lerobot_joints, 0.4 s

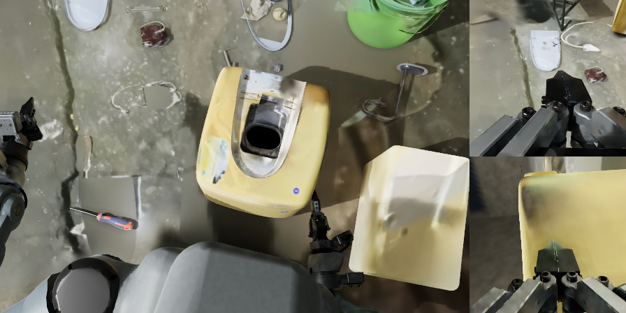R joints -77 31 -38 112 139 43 -47, 297 -148 290, 94 29 -16, -15 -4 -99, 0. L joints 149 -45 -85 -122 -72 -2 -7, 337 568 433, 88 24 -42, 26 -97 0, 0. Camera 104 17 1443, 20 5 -98, 23 -97 0
{"right_j1.pos": -77.2, "right_j2.pos": 31.5, "right_j3.pos": -37.6, "right_j4.pos": 112.2, "right_j5.pos": 139.4, "right_j6.pos": 42.7, "right_j7.pos": -47.2, "right_grip.pos": 0, "left_j1.pos": 149.1, "left_j2.pos": -44.6, "left_j3.pos": -85.0, "left_j4.pos": -121.5, "left_j5.pos": -72.2, "left_j6.pos": -2.4, "left_j7.pos": -7.5, "left_grip.pos": 0}

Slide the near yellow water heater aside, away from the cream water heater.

{"right_j1.pos": -80.3, "right_j2.pos": 33.7, "right_j3.pos": -33.2, "right_j4.pos": 110.7, "right_j5.pos": 136.7, "right_j6.pos": 42.0, "right_j7.pos": -44.2, "right_grip.pos": 0, "left_j1.pos": 149.1, "left_j2.pos": -44.6, "left_j3.pos": -85.0, "left_j4.pos": -121.5, "left_j5.pos": -72.2, "left_j6.pos": -2.4, "left_j7.pos": -7.5, "left_grip.pos": 0}
